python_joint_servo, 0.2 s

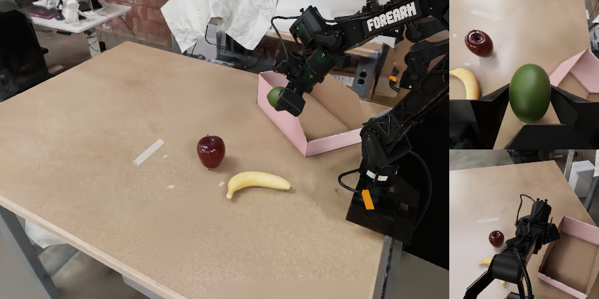R joints -27 68 34 -23 -9 -33, 265 -105 164, 53 -11 -84, 11 -97 20, 58. Camera 27 636 617, 37 -68 -63, -87 -49 2
arm.servo_j([-0.464, 1.193, 0.589, -0.406, -0.151, -0.581])
arm.gripper.move(0.058)

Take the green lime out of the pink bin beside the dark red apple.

arm.servo_j([-0.394, 1.281, 0.549, -0.291, -0.198, -0.659])
arm.gripper.move(0.051)
